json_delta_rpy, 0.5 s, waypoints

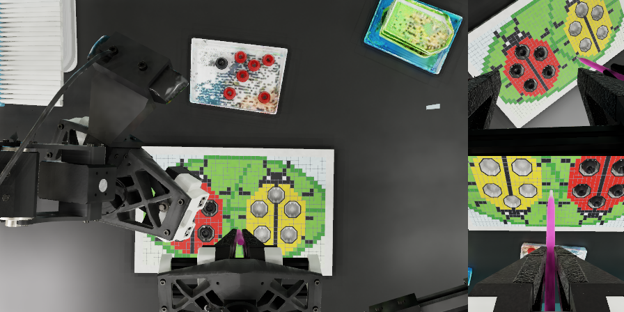R -90 -11 118, 37 -1 -93, 1 100 -1, 7. L -17 62 147, 1 -41 -91, -47 -81 36, 59. Camera -4 -2 730, 1 -1 -100, -1 -100 1

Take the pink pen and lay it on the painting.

{"right": {"position": {"x": 46.2, "y": -8.8, "z": 10.1}, "rotation": {"roll": 0.3, "pitch": 0.0, "yaw": -0.2}, "grip": 0.00}, "left": {"position": {"x": 18.5, "y": 49.0, "z": 20.2}, "rotation": {"roll": -17.7, "pitch": -25.1, "yaw": -18.4}, "grip": 0.99}}
